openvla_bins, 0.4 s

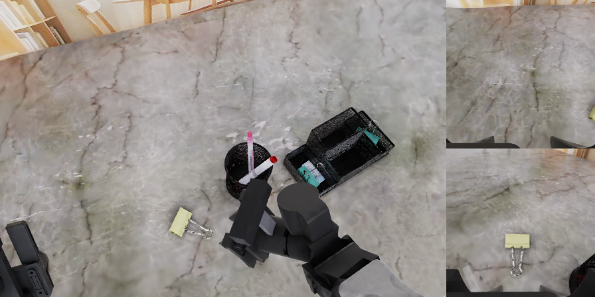R 14 152 692, -80 -6 60, 37 -84 41, 47. L -283 167 524, -20 -31 93, 96 -24 12, 74. Camera 742, 0 -44 -90

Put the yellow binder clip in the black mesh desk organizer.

118 133 139 127 129 132 160 128 128 128 128 128 128 255
